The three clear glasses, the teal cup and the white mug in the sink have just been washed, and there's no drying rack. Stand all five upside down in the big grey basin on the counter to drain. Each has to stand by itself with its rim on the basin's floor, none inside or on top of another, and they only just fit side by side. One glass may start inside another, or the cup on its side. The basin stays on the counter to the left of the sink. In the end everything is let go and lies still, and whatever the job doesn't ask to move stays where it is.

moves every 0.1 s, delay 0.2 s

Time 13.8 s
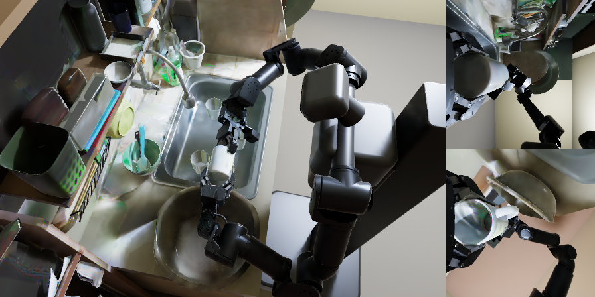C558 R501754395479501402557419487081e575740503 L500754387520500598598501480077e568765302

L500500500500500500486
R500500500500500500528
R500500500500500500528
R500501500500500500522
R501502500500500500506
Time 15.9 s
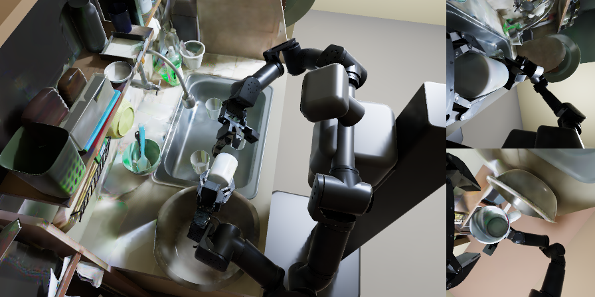C558 R501753395479500402558419488107e575740503 L501751377532531590592513463077e557754291

L499492488487508512490e480467478
L500493487486508511490
L500493487486508511490
L499494487487508512490
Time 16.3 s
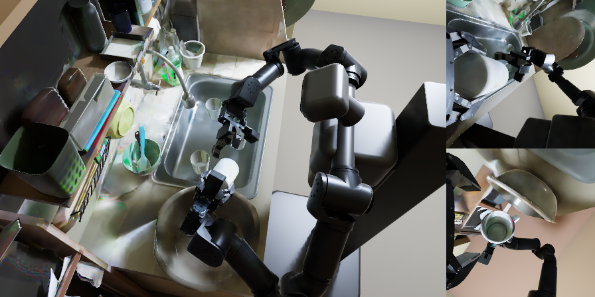C558 R501753395479500402558419488107e575740503 L501748372535552578584518449077e550743284

L499495487487507512490e487465484
L499497486486507511490e489462482
L499498483485508512490
L499501485487508512490
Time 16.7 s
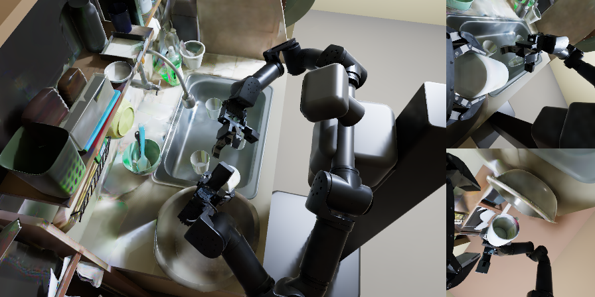C558 R501753395479500402558419488107e575740503 L502746366533572561575520437077e545733279

L499502486487507512490e494475492
L499505487487507511490e495473492
L498506486486507511490
L499508487486508511490
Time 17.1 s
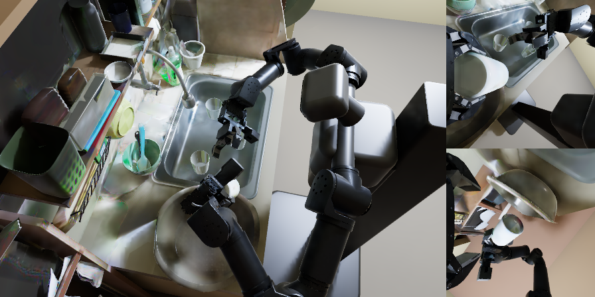C558 R501753395479500402558419488107e575740503 L502748361526587543563518425077e542724276

L499509489487508511490
L499510490487507511490e496485498
L499510491487507511490e496483497
L498509490487507511490
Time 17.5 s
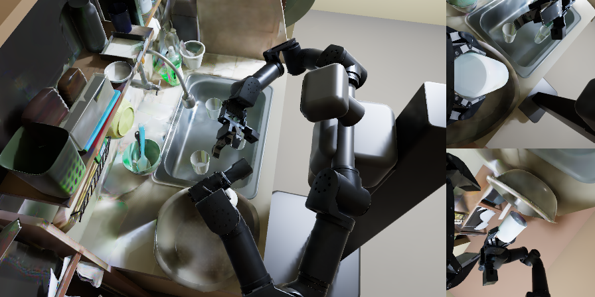C558 R501753395479500402558419488107e575740503 L502752356516596522552511415077e540720275

L499507492490506509490
L500506495492505507490
L499503497496503504490
L499503498498502502490e499487498
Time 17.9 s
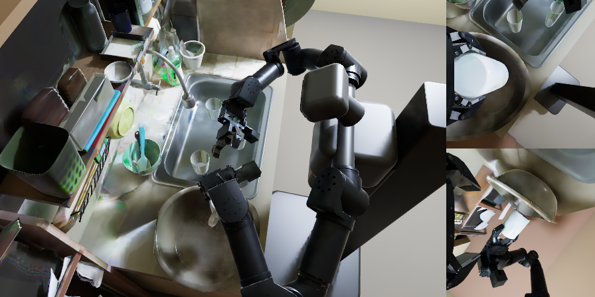C558 R501753395479500402558419488107e575740503 L501755352504600505543503410077e539716275

L498504496497501503490e499485497
L498504494495501504490
L498504495496501503490
L498503496497501502490
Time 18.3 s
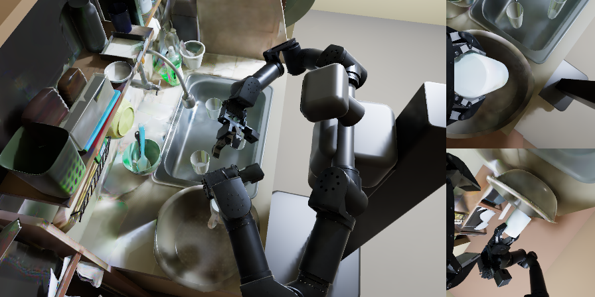C558 R501753395479500402558419488107e575740503 L502757351501600501540501408077e539714275

L498501498
Le500493498
Le500493498
L498499498
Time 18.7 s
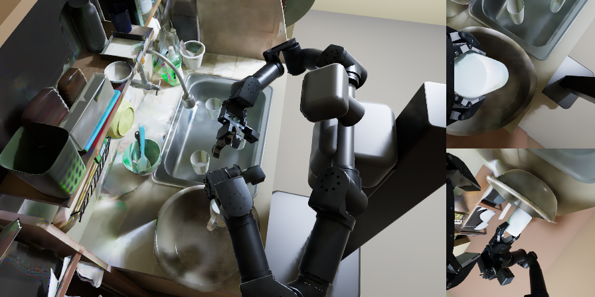C558 R501753395479500402558419488107e575740503 L502758351500600499538499408077e539713274

hold
hold
hold
hold
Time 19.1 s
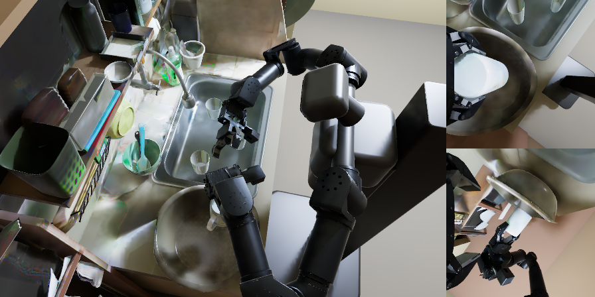C558 R501753395479500402558419488107e575740503 L501758350499600498539499408077e539712274

hold
hold
hold
R498502501501500499500e498499500
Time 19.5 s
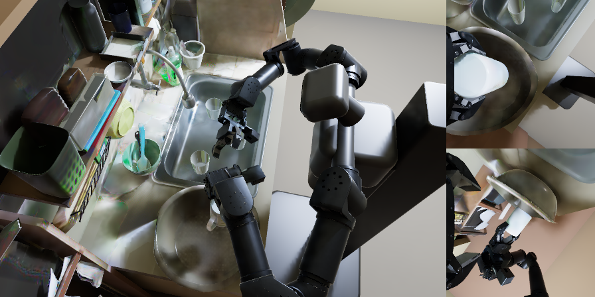C558 R501753395479500402558419488107e575740503 L501758350499600498539499408077e539712274

R493508502503502496500e496496501
R486517505506505492500e493493502
R480526509509508489500e490489503
R475535516512510486500e488485503
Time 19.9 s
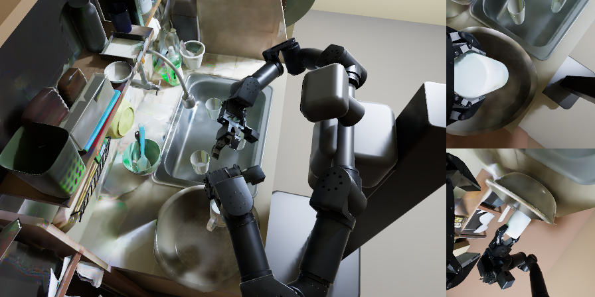C558 R499757395476505403552416483107e573739504 L501758350499600498539499408077e539712274

R472543524515512483500e486482504
R470549534518514481500e484479504
R471552545520515479500e484476505
R473554558522517478500e485474505
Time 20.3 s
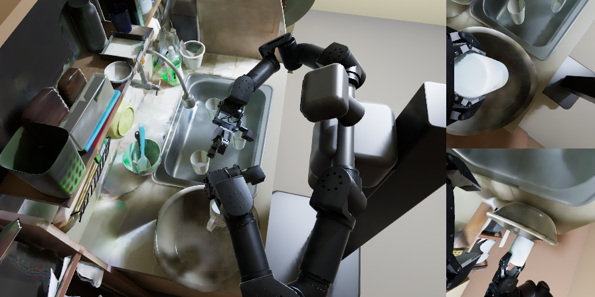C558 R489775404465532412524412458107e569733505 L501758350499600498539499408077e539712274

R476552572525519478500e487471506
R482546584525520477500e488470506
R488537593525520477500e490469506
R494527600525521478500e492469506
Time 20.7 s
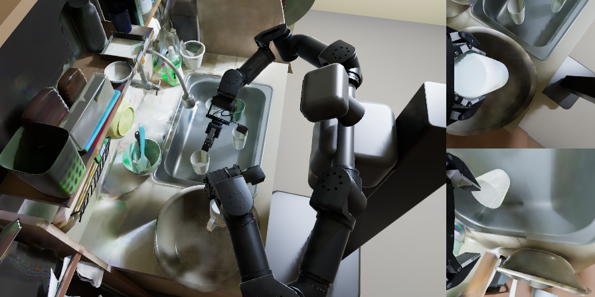C558 R481798431463570439480430431107e564723507 L501758350499600498539499408077e539712274

R501515600523521479500e495469506
R507504597520521480500e497471505
R510494591518520482500e499473505
R512487582516518485500e500476504
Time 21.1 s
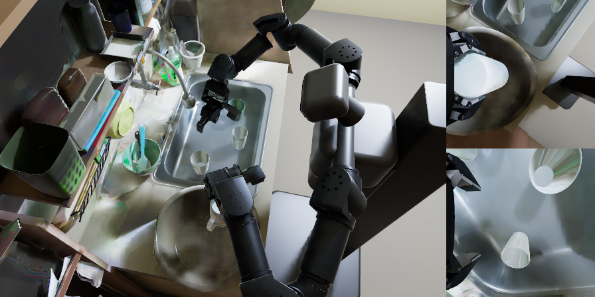C558 R483807471479595476440468426107e562712509 L501758350499600498539499408077e539712274

R513484569513516487500e501479503
R512483555509514489500e501483503
R509485539506510493500e501487502
R505489523504506496500e501491501
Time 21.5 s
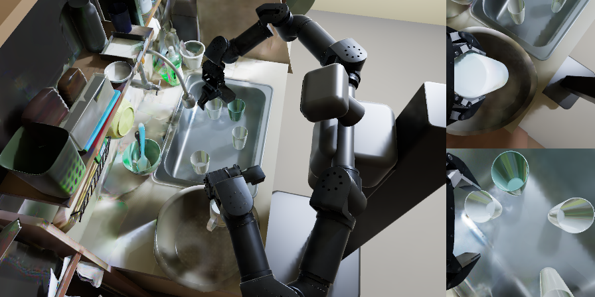C558 R490803499497600496420495440107e562704510 L501758350499600498539499408077e539712274

R501494510502502499500e500496500
R499497503
hold
hold
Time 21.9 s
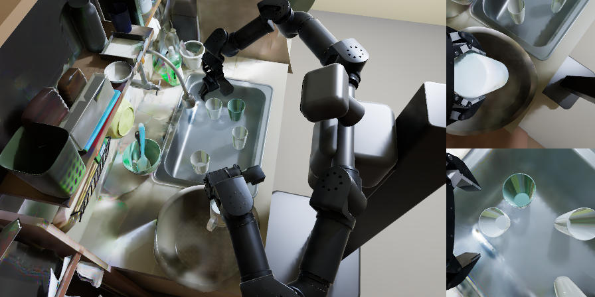C558 R491800505500600500417500444107e562701510 L501758350499600498539499408077e539712274

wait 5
R499518501e493509494
R499550501e482526485
R504561499e480533481
R508538497501500497500e489521488
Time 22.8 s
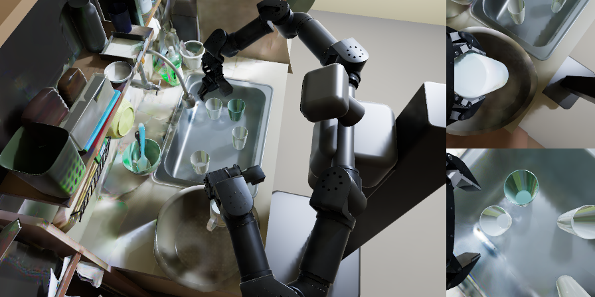C558 R489807506497600500417497444107e560704509 L501758350499600498539499408077e539712274

R505512498
hold
hold
hold
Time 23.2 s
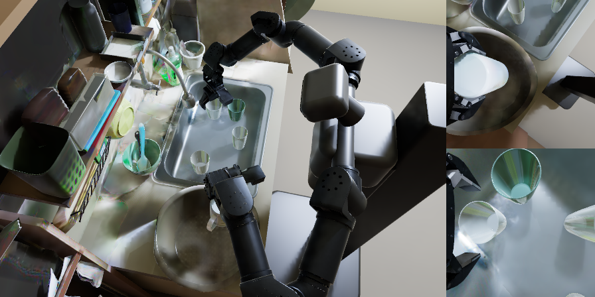C558 R491816505499600501417500444107e556710505 L501758350499600498539499408077e539712274

R500505499 L499505500
R500509498 L499510500
R501511498 L500514499
R501511498 L500514499
R501507499500500500460 L500514499
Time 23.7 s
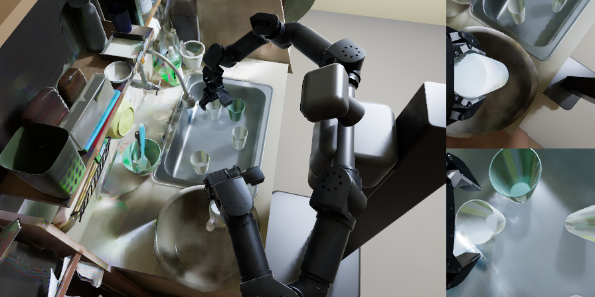C558 R491819505500600501417500444107e556711505 L501761350498600499539500408077e539712274

R500503499499499500460 L500514499e501497499
R500501500500500500467 L501514499e501496499
R500501501500500500485 L500513498
R500500500500500500484 L499513499
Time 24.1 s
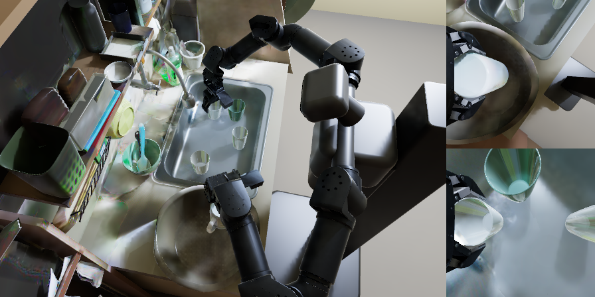C558 R491821505500600500417500444081e555712504 L501766350499600499539499408077e539713274

R500500500500500500484 L500514499
R500497500 L501514500
R500494500 L501514500
R500489501 L501514500
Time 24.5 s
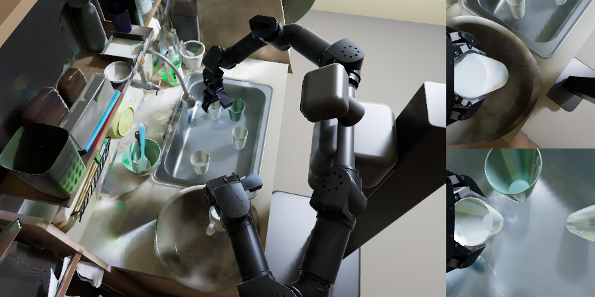C558 R491821504500600500417500444081e555712504 L501771350498600499539499408077e540713274

R499485502 L501514500
R498484501 L501514500
R498484500 L501514500
R498484498 L501514500
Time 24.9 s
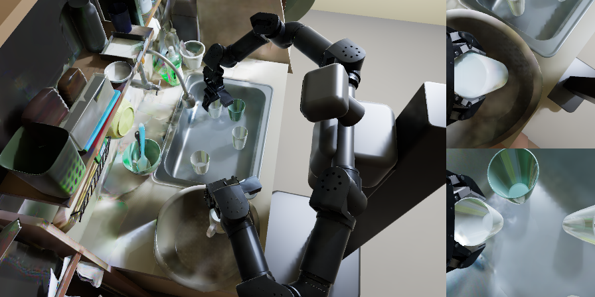C558 R492816504500600500418500443081e557710506 L500776350498600499539499408077e540715274

R498484497 L501515500
R498485496498500501490 L501515500
R498485496497500501490 L502514500e498499501
R499485496497501501490 L502513500e498499501
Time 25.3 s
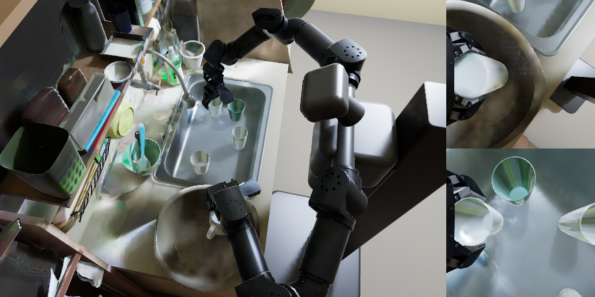C558 R492811503500600499418500443081e559706508 L500781350498600499539499408077e540716275

R498485494496501501490 L500511499
R498486493496500502490 L499510500
R499487493496500502490 L501510501
R500487491495500501490 L501507500
